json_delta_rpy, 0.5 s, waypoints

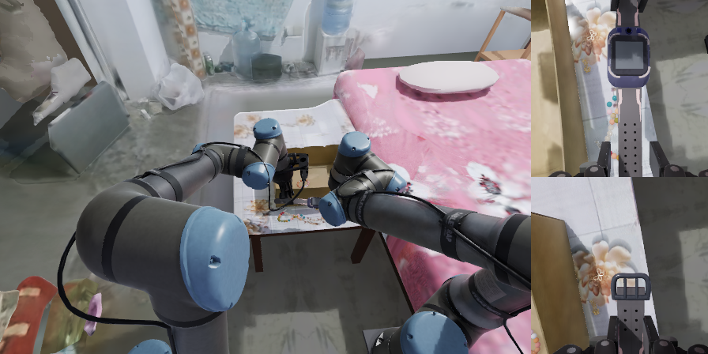R 453 -216 135, 12 -2 -99, -98 18 -12, 22. L 481 -67 149, -4 -26 -97, -98 18 -1, 36. Camera -109 42 909, 68 -3 -74, -8 -100 -3

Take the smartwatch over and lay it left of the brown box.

{"right": {"position": {"x": 0.0, "y": 0.0, "z": -0.1}, "rotation": {"roll": 0.0, "pitch": 0.1, "yaw": 0.1}, "grip": 0.00}, "left": {"position": {"x": -0.6, "y": -2.8, "z": -12.2}, "rotation": {"roll": 0.1, "pitch": 0.2, "yaw": 0.0}}}
